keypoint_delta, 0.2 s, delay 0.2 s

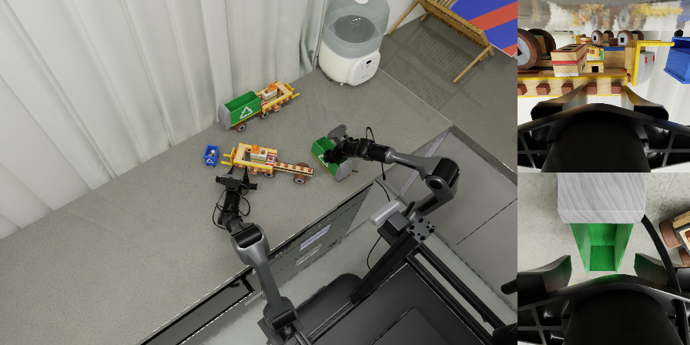R 303 1193 837, -34 79 50, -83 0 -56, 77. L -75 1227 769, 22 0 98, -98 1 22, 44. Camera 1302, 0 85 52, 100 0 0

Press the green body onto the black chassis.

R497520508506500502497499499 L500500500543500490458500510
